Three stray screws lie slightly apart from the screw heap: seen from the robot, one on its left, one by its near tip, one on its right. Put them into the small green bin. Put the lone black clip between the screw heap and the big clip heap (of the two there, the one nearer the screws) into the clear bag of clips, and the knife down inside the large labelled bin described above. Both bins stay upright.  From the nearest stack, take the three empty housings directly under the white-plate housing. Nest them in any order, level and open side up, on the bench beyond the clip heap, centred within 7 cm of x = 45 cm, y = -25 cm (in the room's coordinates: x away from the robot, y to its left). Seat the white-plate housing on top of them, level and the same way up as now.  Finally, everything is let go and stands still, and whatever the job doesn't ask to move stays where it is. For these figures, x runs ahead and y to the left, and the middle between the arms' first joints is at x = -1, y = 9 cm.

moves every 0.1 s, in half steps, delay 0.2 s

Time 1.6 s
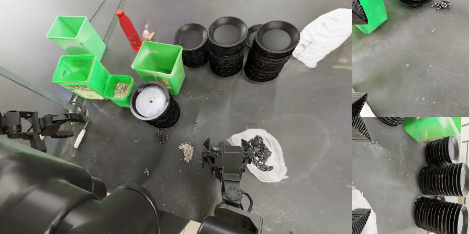C568 R514669289504559581600501494105e479593167 L355684309538591516416542467106e286568257

L424530507506562540500e501488576
L436522518507552533500e505492564
L450516521507540527500e505496551
L464510519505528520500e505498539
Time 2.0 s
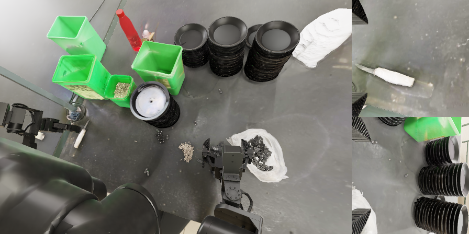C568 R514669289504559581600501494105e479593167 L339691309514599508402513513106e285564273

L481506511502518512500e503500522
L491502503500508506500e501500510
hold
hold
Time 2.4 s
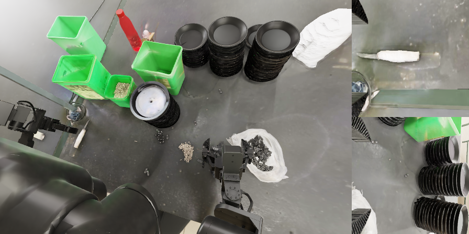C568 R514669289504559581600501494105e479593167 L333693312503600509405500531106e286564280

hold
hold
L501526489500500500473
L500550477500502500473
L498566463498504501460
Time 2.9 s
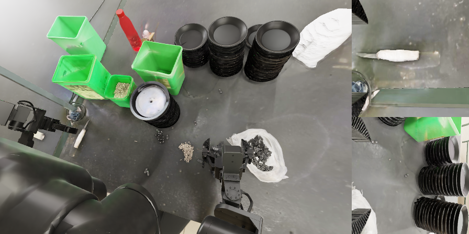C568 R514669289504559581600501494105e479593167 L333694312503599510405500531104e287564282

L496570459498502501461
L494562470498502501472
L492552477496502501485
L495534491498500501494
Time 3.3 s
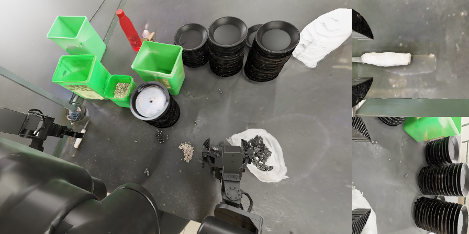C568 R514669289504559581600501494105e479593167 L333706308504599511405500532059e291567295

L495522493
L496510495500500500460
L499504498500500500460
L500500500500500500461
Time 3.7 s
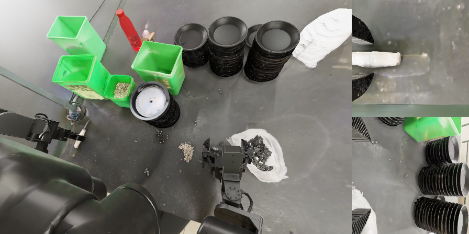C568 R514669289504559581600501494105e479593167 L333712306503599509405500533045e296570303

L501500502500500500474
L501500502500500500474
L501500502500500500474
L501474502
